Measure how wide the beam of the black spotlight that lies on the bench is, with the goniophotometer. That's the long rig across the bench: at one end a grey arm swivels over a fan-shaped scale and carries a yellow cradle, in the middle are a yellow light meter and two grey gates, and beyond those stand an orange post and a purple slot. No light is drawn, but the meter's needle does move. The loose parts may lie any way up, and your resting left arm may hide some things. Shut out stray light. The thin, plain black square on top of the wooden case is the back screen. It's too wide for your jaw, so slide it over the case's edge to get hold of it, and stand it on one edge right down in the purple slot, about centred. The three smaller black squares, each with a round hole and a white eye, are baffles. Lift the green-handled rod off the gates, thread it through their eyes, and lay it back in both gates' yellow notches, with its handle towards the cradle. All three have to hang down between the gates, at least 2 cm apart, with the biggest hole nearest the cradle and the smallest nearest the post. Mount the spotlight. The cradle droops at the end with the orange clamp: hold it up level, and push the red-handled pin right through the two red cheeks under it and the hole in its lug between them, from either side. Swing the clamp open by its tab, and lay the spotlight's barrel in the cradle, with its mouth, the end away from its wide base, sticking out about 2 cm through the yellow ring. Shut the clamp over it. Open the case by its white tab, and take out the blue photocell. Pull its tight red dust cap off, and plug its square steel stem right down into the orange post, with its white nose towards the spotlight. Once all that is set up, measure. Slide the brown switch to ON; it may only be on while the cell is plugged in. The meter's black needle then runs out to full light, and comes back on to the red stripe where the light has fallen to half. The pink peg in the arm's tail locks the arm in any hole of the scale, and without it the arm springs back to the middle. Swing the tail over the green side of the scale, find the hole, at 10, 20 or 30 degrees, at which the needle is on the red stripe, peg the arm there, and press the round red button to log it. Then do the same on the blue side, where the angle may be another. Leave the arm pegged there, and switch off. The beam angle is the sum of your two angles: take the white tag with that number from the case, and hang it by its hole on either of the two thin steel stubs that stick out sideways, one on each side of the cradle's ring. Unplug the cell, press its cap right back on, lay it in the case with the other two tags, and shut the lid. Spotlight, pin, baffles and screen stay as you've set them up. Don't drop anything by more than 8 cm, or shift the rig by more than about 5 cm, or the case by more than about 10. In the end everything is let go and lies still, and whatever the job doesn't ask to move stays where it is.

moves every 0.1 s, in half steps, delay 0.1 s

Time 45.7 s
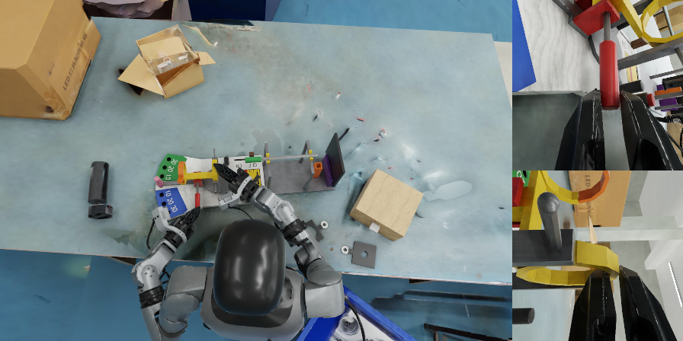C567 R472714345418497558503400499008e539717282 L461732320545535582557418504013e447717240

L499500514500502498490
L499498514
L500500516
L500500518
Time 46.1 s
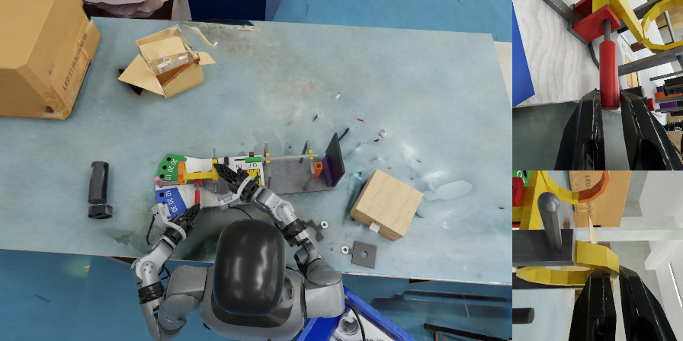C567 R472714345418497557503400499008e539716282 L460732322545535582557418504014e446718243

L500500522
L500500522
L500500522
L500500520
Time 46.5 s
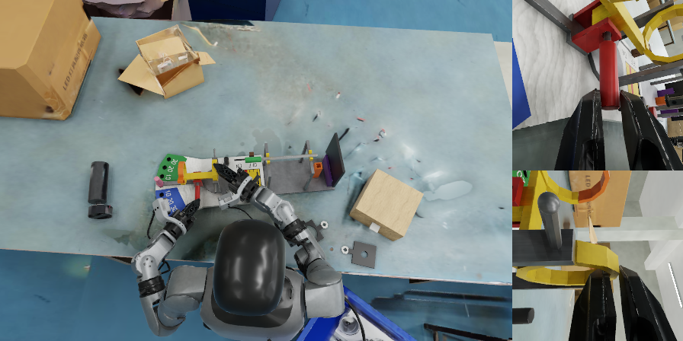C567 R472714345418497557502400499008e539716282 L460732326545535582557418504014e445719246

L499500514
L501500506
hold
hold
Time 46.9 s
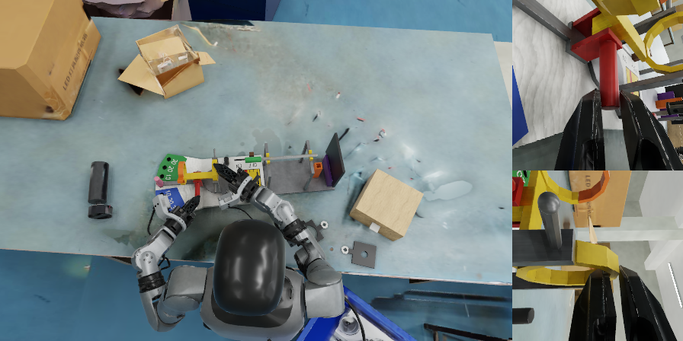C567 R472714345418497557502400499008e539716282 L460732328545535582557418504014e445720248

hold
L500498500500502500514
L500498500500502500514
L500500500500502500511
hold
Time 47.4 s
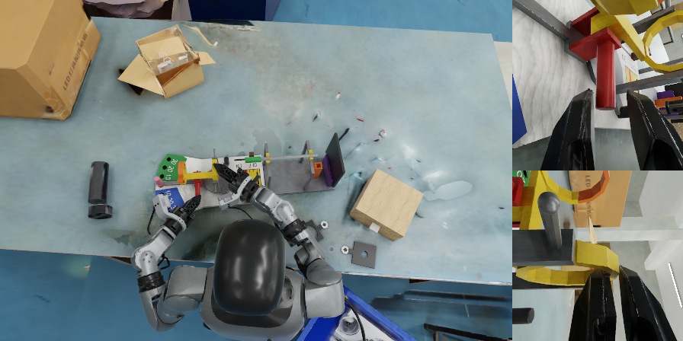C567 R472714345418497557502400499008e539716282 L460732328546535582556418503024e444719248

L491492485
L481486470
L476478464507500507500
L475474468511500515500
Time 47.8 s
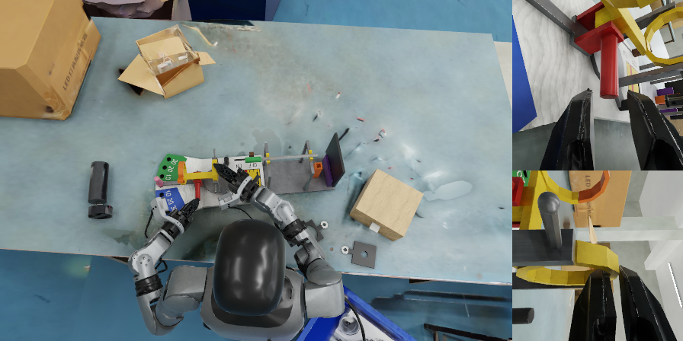C567 R472714345418497557502400499008e539716282 L458731324546535581557418503024e444718245

L476474482523498530500
L477478494528498542500
L478474506535494555500
L477472512538490563500
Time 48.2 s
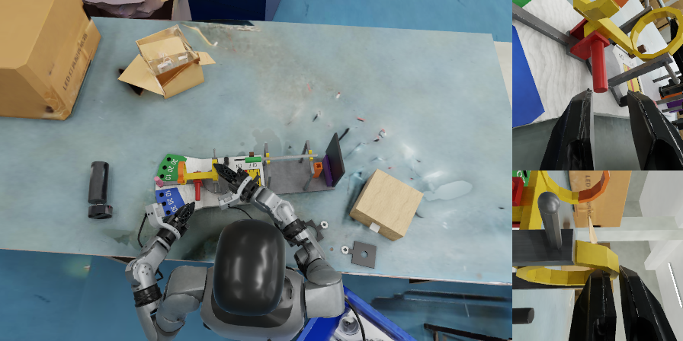C567 R472714345418497557502400499008e539716282 L455727322539531587572431492024e446717240

L481466514536482565505
L482462518535476567505
L484454518530472565500
L484452520528468564500
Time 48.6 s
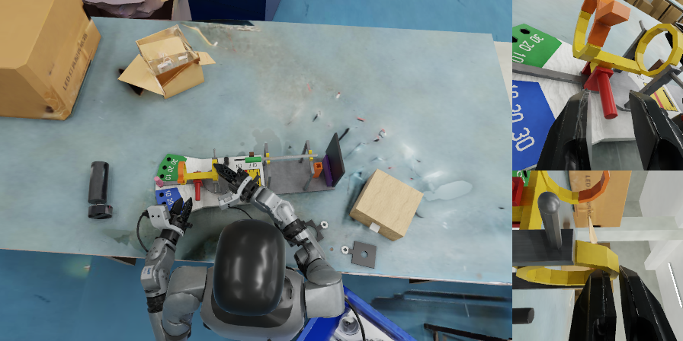C567 R472714345418497557502400499008e539716282 L453721325518523596593463492028e452718237

L488452517523474556500
L490454517521478550500
L493462513516484539500e482498506
L495470511513488529500e478496504
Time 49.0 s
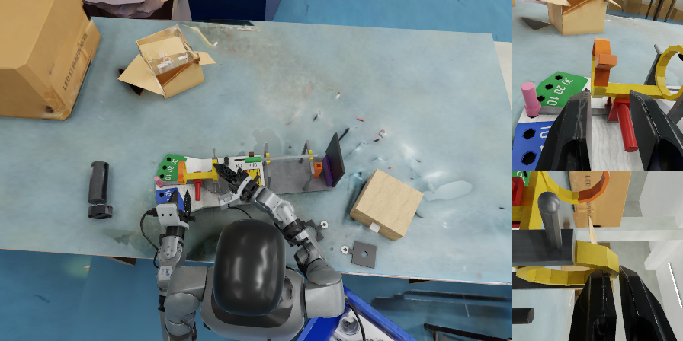C567 R472714345418497557502400499008e539716282 L451715328499514599600492502028e454719237

L496482504507492515500
L496490500505494508500
L498494498
L498494498
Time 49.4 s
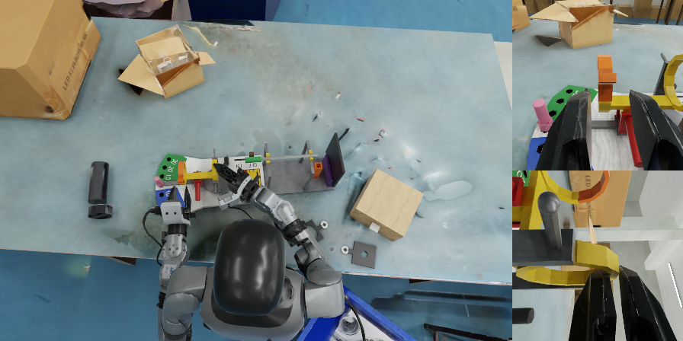C567 R472714345418497557502400499008e539716282 L451713329496511599600498505028e452718238

L498496498
L498496498
L498496498
L498496498
L498496498
L498496498
L498496498
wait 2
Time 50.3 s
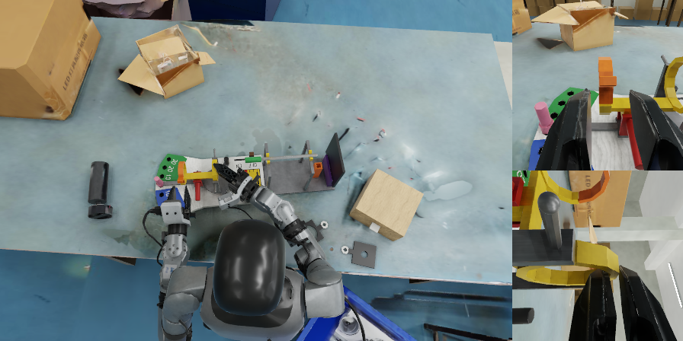C567 R472714345418497557502400499008e539716282 L451712329495510599600499505028e452718238

hold
hold
L499500514
L497502530500500502500
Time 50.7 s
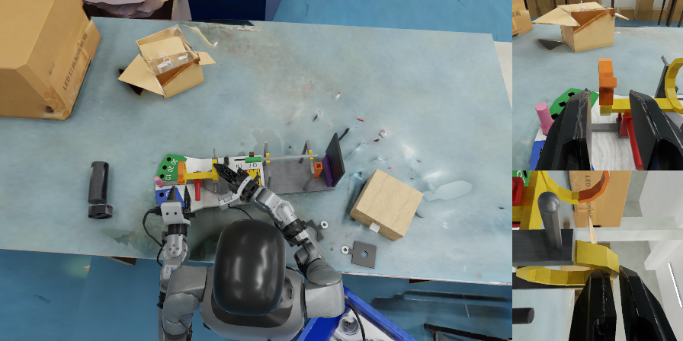C567 R472714345418497557502400499008e539716282 L451712329495510599600499505028e452719240

L496504541498500502496
L492512541
L492512525e481504528
L493510511e483498510
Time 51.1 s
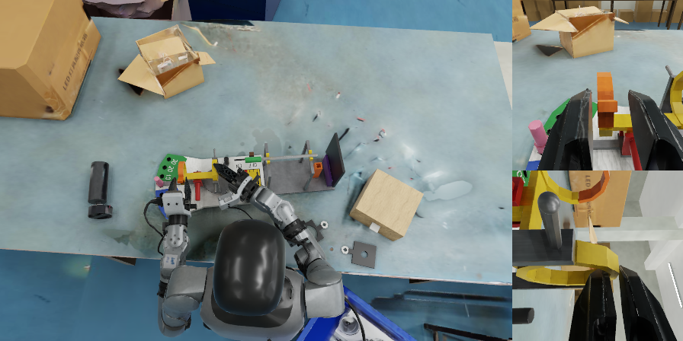C567 R472714345418497557502400499008e539716282 L450712336495510599600501505026e450721245

L498506502498500500495
L500502502500500500495
L500502502500500500491
L498502502498500500491
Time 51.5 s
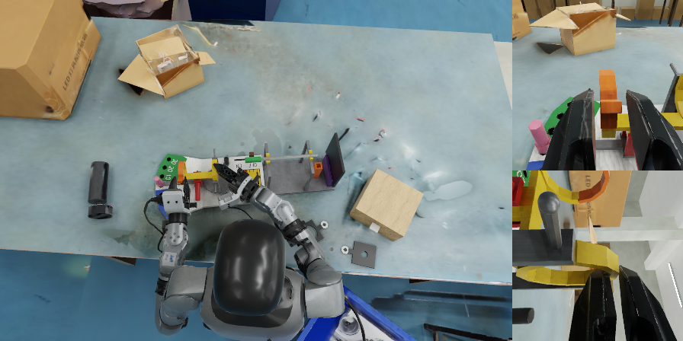C567 R472714345418497557502400499008e539716282 L450712336495510599600501505020e449721246

L498502502498500500491
L498502500498500500492
L497484512496500500493
L496468524492500499494
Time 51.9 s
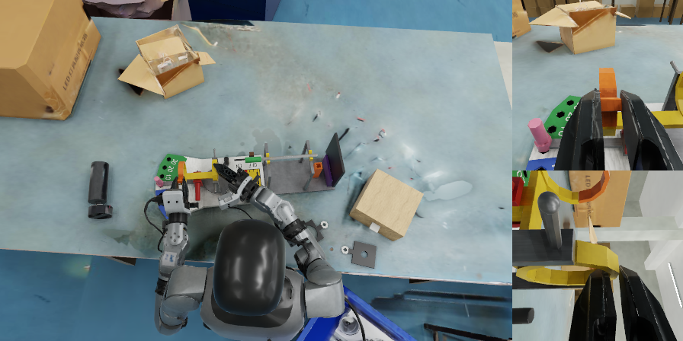C567 R472714345418497558502400499008e539716282 L450713336495512599600501505014e447721250

L496458541486500497495e462500602
L492460545482498498506e463492622
L493470549478500498500
R498500496 L493482551473500495500
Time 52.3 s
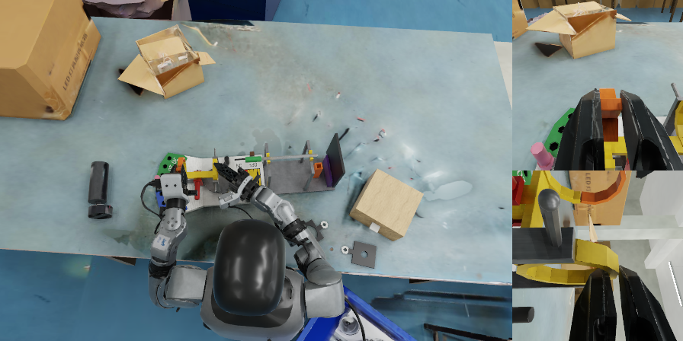C567 R472714345419498558502400499007e539716282 L450705343495519598600502505014e443720265

R498500496 L493494555471500495500
L493502557470500497500e489452591
L491512557470500497500e478448564
L494522559468500497500
